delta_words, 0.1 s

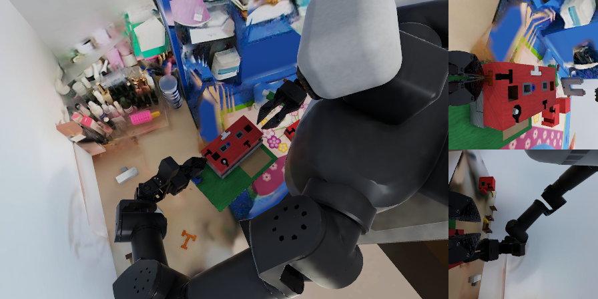R 113 782 368, -71 0 -71, -71 0 71, 15. L -73 942 300, 64 49 59, 68 1 -74, 0. Camera 1000, 0 94 34, 100 0 0

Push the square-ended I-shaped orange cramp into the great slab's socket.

R right 0 tipaway 0 L right 2 down 1 tipaway 0
